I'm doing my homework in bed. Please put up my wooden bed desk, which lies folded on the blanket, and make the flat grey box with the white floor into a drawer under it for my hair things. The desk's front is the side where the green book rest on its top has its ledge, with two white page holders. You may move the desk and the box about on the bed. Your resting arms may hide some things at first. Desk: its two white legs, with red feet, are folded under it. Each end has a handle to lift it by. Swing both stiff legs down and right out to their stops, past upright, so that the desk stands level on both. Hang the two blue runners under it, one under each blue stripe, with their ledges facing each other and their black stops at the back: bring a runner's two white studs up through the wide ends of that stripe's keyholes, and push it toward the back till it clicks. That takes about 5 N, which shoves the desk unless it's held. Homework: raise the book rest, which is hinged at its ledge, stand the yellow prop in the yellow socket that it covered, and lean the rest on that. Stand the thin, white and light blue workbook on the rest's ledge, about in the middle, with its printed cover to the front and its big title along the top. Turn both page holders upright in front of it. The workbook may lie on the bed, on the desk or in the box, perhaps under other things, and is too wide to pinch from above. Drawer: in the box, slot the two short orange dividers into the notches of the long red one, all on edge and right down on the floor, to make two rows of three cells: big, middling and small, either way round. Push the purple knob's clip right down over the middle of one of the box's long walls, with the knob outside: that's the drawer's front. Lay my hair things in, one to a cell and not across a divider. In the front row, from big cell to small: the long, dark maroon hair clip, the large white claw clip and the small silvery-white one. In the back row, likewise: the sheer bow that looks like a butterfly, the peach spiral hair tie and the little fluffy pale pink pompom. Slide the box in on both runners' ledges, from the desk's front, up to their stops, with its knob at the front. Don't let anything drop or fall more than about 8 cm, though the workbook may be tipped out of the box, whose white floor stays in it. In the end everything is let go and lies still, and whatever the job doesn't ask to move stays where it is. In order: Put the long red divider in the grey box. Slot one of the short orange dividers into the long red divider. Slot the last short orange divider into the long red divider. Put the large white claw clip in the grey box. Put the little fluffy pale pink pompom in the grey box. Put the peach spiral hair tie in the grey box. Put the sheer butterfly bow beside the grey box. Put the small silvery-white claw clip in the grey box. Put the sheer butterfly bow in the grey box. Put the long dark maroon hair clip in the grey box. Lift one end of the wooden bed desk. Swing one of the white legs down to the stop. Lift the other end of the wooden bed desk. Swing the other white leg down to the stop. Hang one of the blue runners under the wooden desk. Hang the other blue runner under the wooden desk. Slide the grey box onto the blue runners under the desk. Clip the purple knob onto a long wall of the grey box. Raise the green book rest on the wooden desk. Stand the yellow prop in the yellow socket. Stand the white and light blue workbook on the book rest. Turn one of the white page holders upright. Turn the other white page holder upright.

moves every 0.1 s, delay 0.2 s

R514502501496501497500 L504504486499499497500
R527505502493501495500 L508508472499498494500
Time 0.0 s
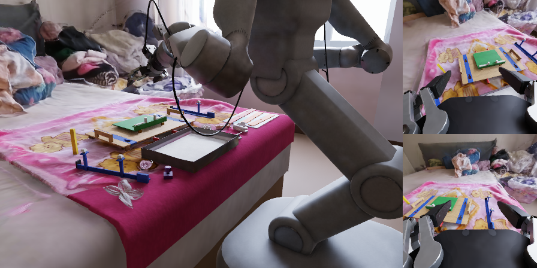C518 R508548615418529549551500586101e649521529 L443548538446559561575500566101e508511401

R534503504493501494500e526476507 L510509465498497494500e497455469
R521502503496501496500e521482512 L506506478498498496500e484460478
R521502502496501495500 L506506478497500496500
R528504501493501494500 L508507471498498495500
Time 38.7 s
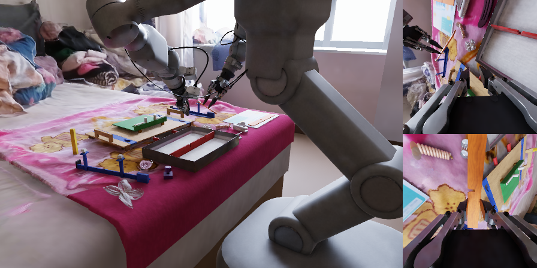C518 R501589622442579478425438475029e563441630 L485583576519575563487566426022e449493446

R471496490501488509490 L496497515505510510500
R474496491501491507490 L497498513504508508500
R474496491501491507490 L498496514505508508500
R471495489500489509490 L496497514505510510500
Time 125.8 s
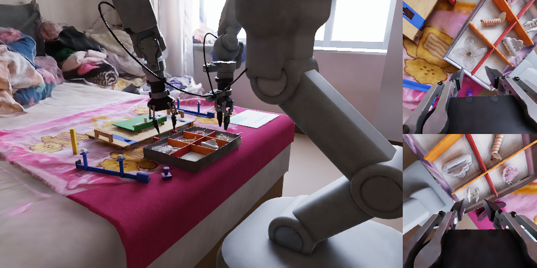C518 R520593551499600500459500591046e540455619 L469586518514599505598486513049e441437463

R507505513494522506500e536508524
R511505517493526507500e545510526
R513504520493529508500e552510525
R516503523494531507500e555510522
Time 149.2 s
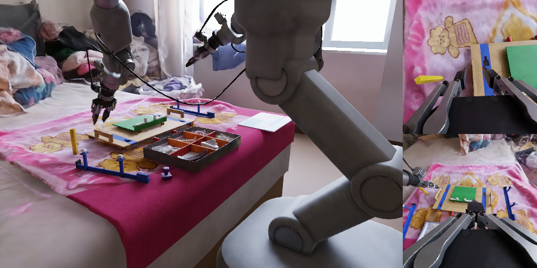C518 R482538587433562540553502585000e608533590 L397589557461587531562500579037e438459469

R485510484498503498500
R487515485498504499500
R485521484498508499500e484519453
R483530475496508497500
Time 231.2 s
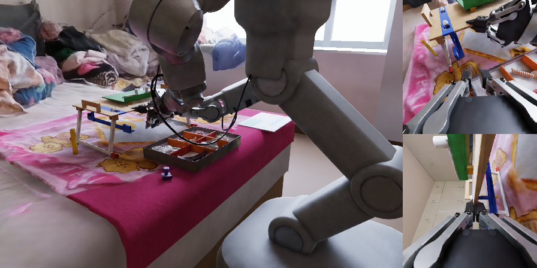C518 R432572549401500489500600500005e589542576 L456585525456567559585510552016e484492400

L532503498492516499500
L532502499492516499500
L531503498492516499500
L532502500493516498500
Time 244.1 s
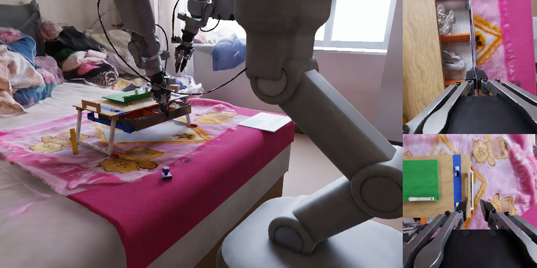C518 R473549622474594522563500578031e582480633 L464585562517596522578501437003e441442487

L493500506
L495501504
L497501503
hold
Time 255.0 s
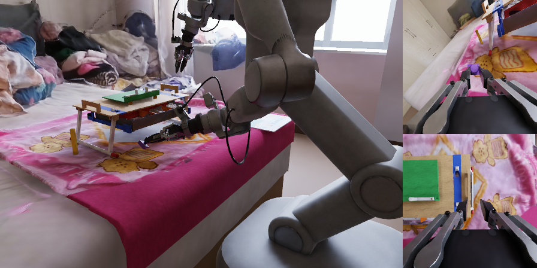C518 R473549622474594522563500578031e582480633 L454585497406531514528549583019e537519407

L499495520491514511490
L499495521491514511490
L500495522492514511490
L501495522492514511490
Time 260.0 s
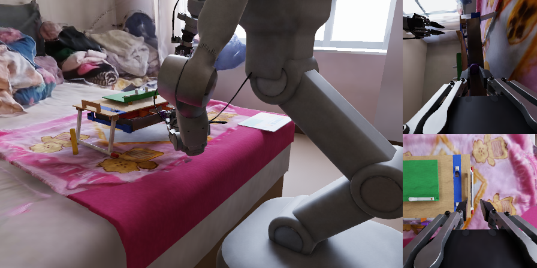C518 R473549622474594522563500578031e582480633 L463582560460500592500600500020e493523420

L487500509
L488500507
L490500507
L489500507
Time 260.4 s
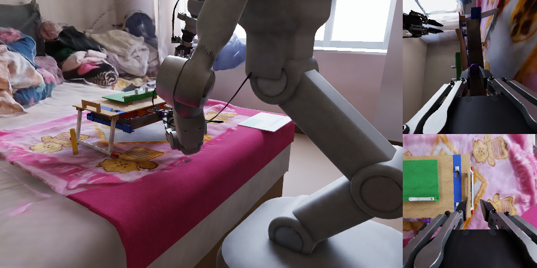C518 R473549622474594522563500578031e582480633 L460582564461500592500600500020e492524422

L490500505
L492500503
L493500503
L492500505
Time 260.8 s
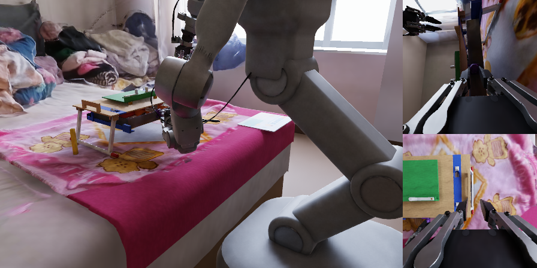C518 R473549622474594522563500578031e582480633 L457582566461500592500600500020e491525424

L491500505
L493500503
L495500502
L496500501
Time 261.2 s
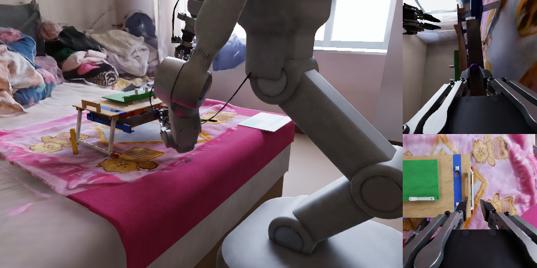C518 R473549622474594522563500578031e582480633 L456582567461500592500600500020e490525425

L496500500
L496500500
L496500500
L497500500
hold
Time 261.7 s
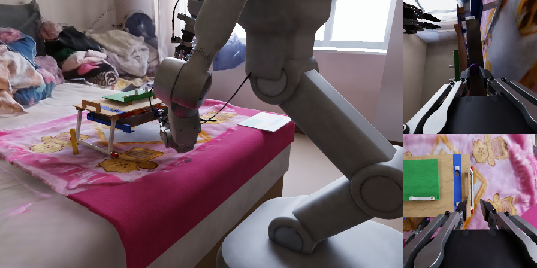C518 R473549622474594522563500578031e582480633 L455582567461500592500600500020e490526425

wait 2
R490500488 L499500500500500500517
R481501476 L499500500500500500517
R476501469 L500500500500500500514
R484501481e478484500 L504499500500501500505
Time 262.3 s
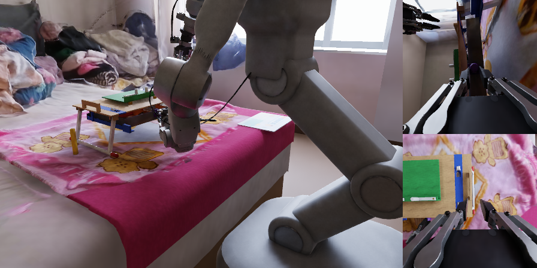C518 R470549617473594522563500577031e578480632 L454582567460500592500600500031e490525425

R484500481e477478500 L507498491
R481499480501499500500 L510498482
R477500471 L511499477499500499500
R485501482 L508499484
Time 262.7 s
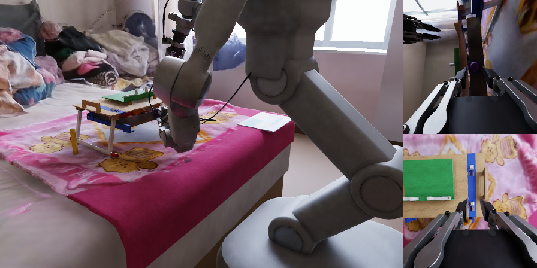C518 R462549607473594521563500578031e567477631 L455581564461500592500600500035e490524423

R484500481e475483494 L500487491498498495500
R480500477e470480491 L493477493496496492500
R476499473 L493469495496496492500
R484501482 L498477497497497494500
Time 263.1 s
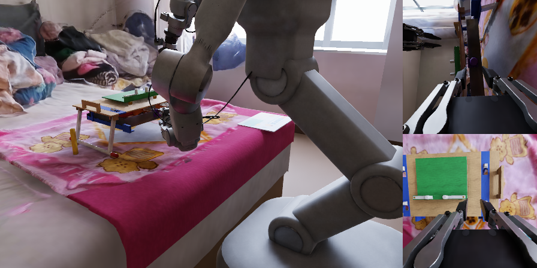C518 R454549598473594521562501578031e557474627 L455579559457508590507600495035e489519417

R485501482 L496479497497498494500
R481501478e473488486 L490480495495497491500
R477501470e468486482 L486474495495496491500
R484499484 L493478498498497495500
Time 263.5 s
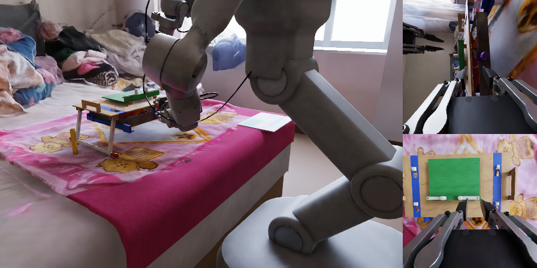C518 R447550588473594520562501578031e546472622 L451571556454520587519597488035e486512412

R493500495 L488479496496496493500
L480481491493495488500
Re498489500 L481474496496496493500
Re498487500 L479477496496496493500
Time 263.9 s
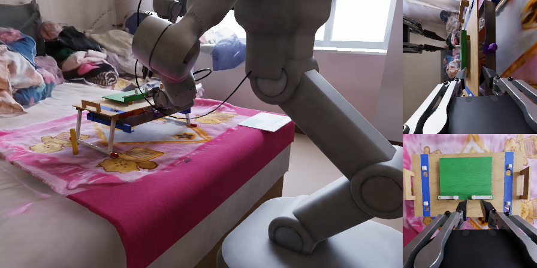C518 R443550584473594521562500578031e540469619 L445565553452534581534592482035e482504408

R500498501 L476482492494495488500
L475479494495496493500
L475482494496496493500
L472488490494495489500
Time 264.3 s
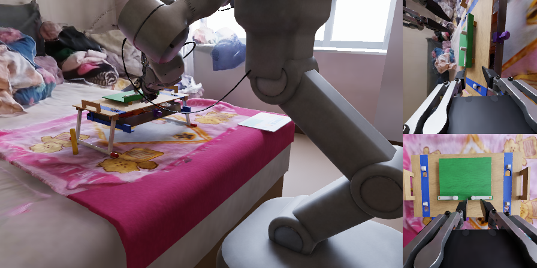C518 R443549584473594522562500578031e540467619 L436558550452546574547585478035e477496406

L472485492495495493500
L471486493495495494500e494497504
Re499492500 L470493490493495490500e492499506
Re499492500 L468491492495495492500
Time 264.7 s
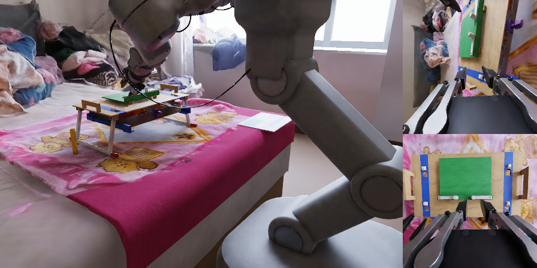C518 R443549584473594521562500578031e539466619 L427556546455560566561574474035e473492407

L467494491495495492500
L466499488493494490500
L468496491495494493500
L470500493495494492500
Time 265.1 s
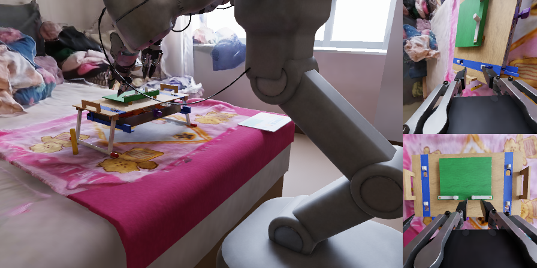C518 R443549584473594521562500578031e539465619 L415555541461573556574561472035e469492411

L469507490493494488500
L471503492495495491500
L470505491495494492500
L471513489492493489500
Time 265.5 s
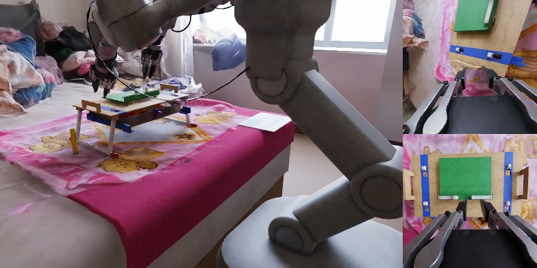C518 R443549584473594521562500578031e539465619 L404556537468582547583548474035e464494418

L474509492494494492500
L475511493495494491500
L474518490493494487500
L478513493494495492500
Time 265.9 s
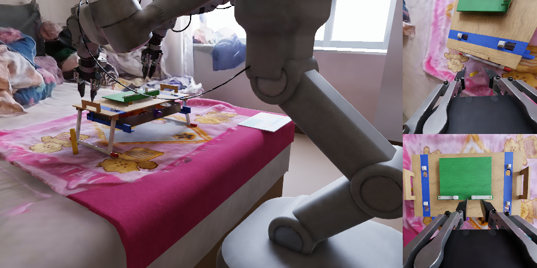C518 R443549584473594521562500578031e539465619 L395561534478590537592532476035e458495427

L480514494494494493500
L485519494494495490500
L483519494494495491500
L488510495497496495500
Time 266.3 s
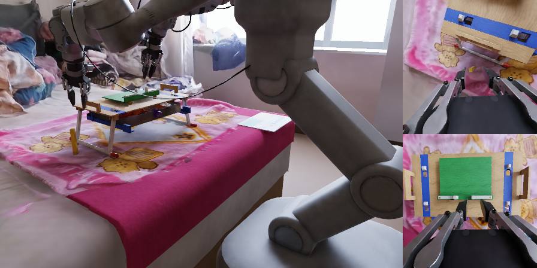C518 R443549584473594521562500578031e539465619 L388568531489596527597517481035e453495437

L493509498498497496500
L495511497497498495500
L495511498497498496500
L494509498497498497500e493492512
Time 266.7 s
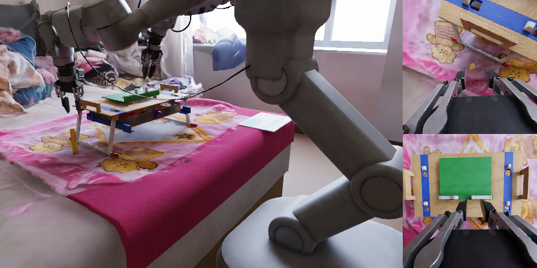C518 R443549584473594521562500578031e539465619 L385573530495597523599508485035e450495445

L496508498497498497500e493491511
L494507497497499498500
L496507498498499497500
L497507498498498497500
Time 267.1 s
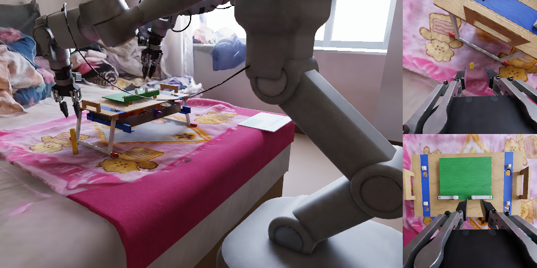C518 R443549584473594521562500578031e539465619 L383576529499598519599503487035e448494450

L497505498
L498503499
Le497495501
Le497494501
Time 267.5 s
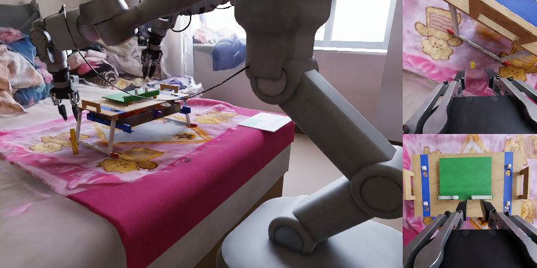C518 R443549584473594521562500578031e539465619 L382578528502598518599500489036e447493453

L498500497
L497499497
L498499499
hold
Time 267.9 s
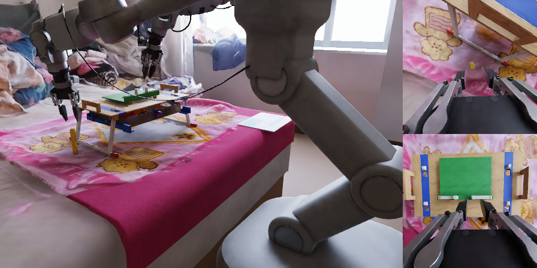C518 R443549584473594521562500578031e539465619 L383578529502598517599500489036e446492453

hold
R498510502501499500500 L499509499
R497518503 L499516500500499500500
R499521503 L501519500499498499500
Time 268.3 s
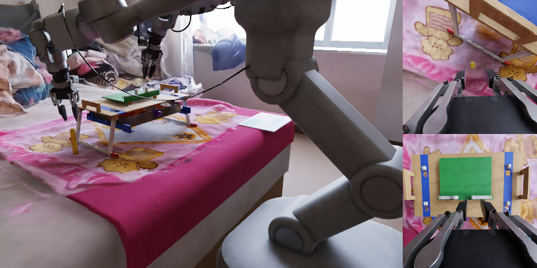C518 R442550584472594522562500579031e539465618 L381578529501598518599501489036e446492454

R499516503 L502516502
R498511502 L501511502
R499509502 L502510500
R499509502 L502509501
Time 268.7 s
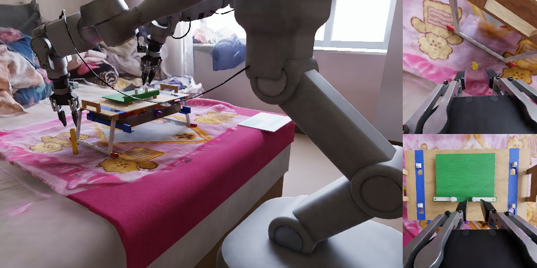C518 R442557584473594522562500579031e538468618 L381584529501599517600501491036e447494455

R500509502 L503510502e499498502
R500509502 L503509503e499498502
R499509502 L500508499
R499507502 L500506501
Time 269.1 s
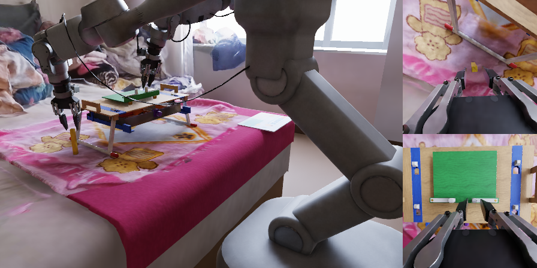C518 R441560585473594522562500579031e538469617 L382588529501599517600500491036e447494456

R500504501500500499469 L501505502500499500464
R500502501500500500469 L502503501500499499464
R500501501500500500480 L503502501500500499477
R500501500500500500489 L502502502500500499487
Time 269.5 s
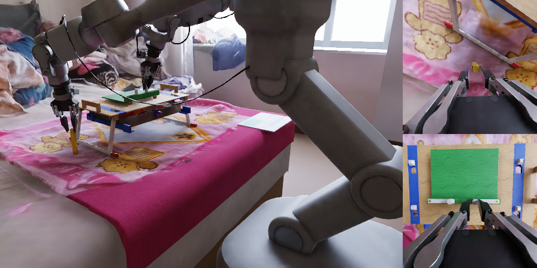C518 R441561585473594522562499579012e538470617 L381589529501599517600500492014e447494457

R500501500500500500489 L502501502500500500487
R500501500500500500489 L502501502500501500487
L502501501
hold
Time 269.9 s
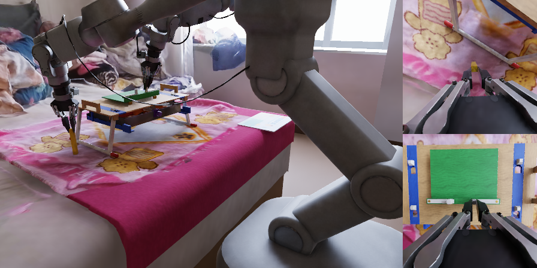C518 R441561585473594522562500579012e538470617 L381589529501599517600500491014e447494457

hold
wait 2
R502500499505500506490 L501486500
R503500498509500511490 L501471500
R505501496506498507490 L497473502
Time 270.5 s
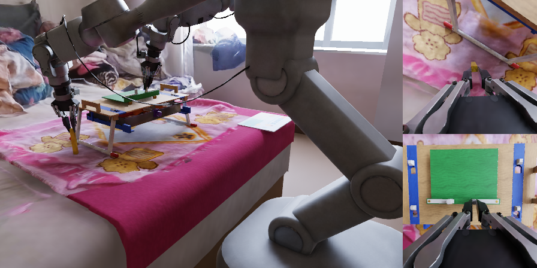C518 R441561585469592525563500578012e538470617 L383588529502599516600499491014e446494456

R505501496507498508490 L497472504501501501490
R505501496509500512490 L502468504501503499490
R506501495506499507490 L498473504
R506502495506499507490 L498473504501502501490e494481496
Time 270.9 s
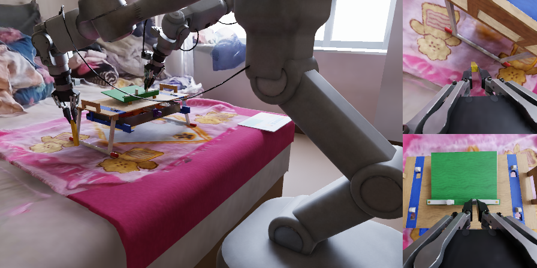C518 R441561585455582536562500578012e539472618 L384577530504599517599498489014e445490454

R506501496509500511490 L502468504500503500490e493476496
R505502495507499507490 L498473502
R505502495507499507490 L500473505500502500490
R505502496509500511490 L505469506500503499490
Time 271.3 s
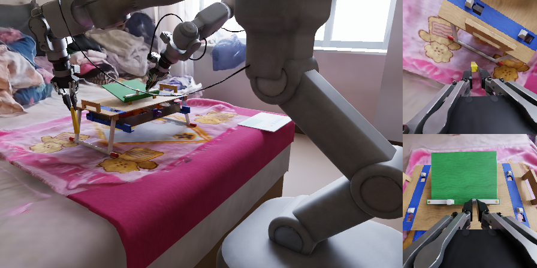C518 R443561584446572543562499579012e539475617 L384567532504598517599499486014e443483453

R505503496506499507490 L500474507
R505503496506499507490 L501475507501502500490e495479499
R505502496509500512490 L505470508500503499490e494473501
R505503496507500507490 L499474505
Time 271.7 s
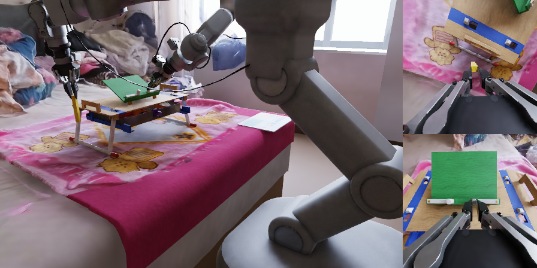C518 R444561583437559550562500579012e537478614 L387558535508598517598495482014e441478454

R504504496507500507490e505528494 L503476508500502500490
R503503496509500511490e539576496 L508472511500503499490
R504505497505500507490 L505476512501503500490e497479503
R507507501504503508490 L506477514501504500490e496476504
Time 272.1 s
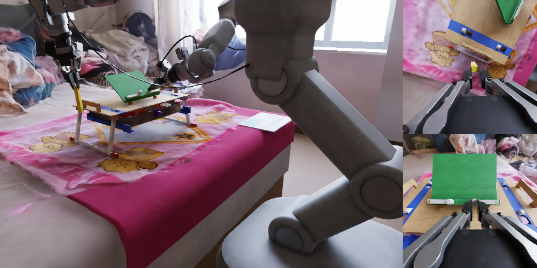C518 R444561581427541556560497580012e540491610 L389547538509598516598495478014e440471455

R505505502509502511490e542560481 L507475513500504500490
R507510501504502507490 L506479513501503500490
R506509501505501507490 L508481514501503500490
R505507502509501511490e519528481 L513478518500505499490e498476512
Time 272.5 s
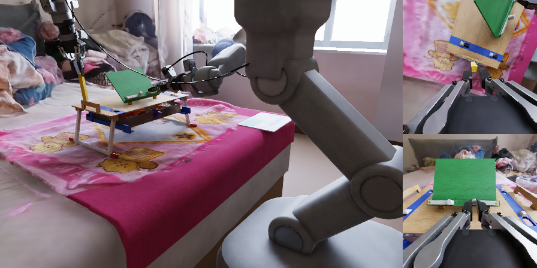C518 R446561580424526559561499579012e555514605 L392539543510598517596494474014e439463458

R504507502507501507490e520526483 L510481517501504500490e498475510
R504507502506501507490 L506483515500504501490
R504507501509501510490 L511483518500505499490
R503507502507501507490e515520481 L510485518500504499490
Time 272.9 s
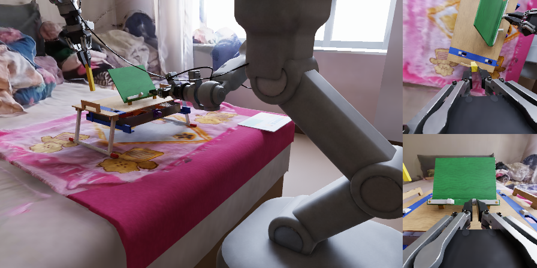C518 R447562580421508561561500579012e561524598 L396533549513598516595493469014e438457463

R503508503506501507490e516521478 L511488519501503500490e500482514
R503508502508501511490 L514488522501504499490e501479517
R503508503506502507490 L509490516499505500490
R503508503507502507490e508516475 L511494519500505499490
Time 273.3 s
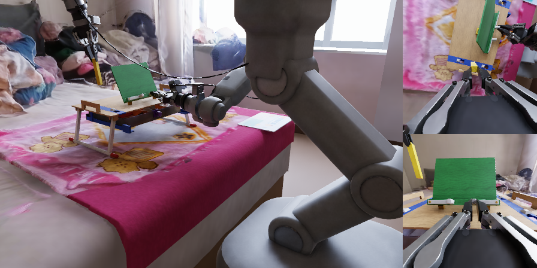C518 R447563579421489561561500579012e565531590 L402528558516597516592491462014e438453468

R503508503510501511490e508519465 L515497524501505499490
R503508504507501507490 L513497519501504499490e503487516
R501506505 L514502519500505498490e503486519
R501504504e512507491 L509506520499505500490
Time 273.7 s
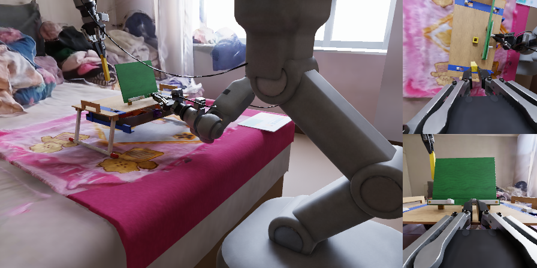C518 R448565578424473559561500579012e567536580 L410526567520597515589488455014e439450476

R501504504e516509489 L510504519500504500490
R503504505 L511509517501504499490
R502504504 L512515521501505498490e505498524
R502503504 L512512517500504498490e505493521
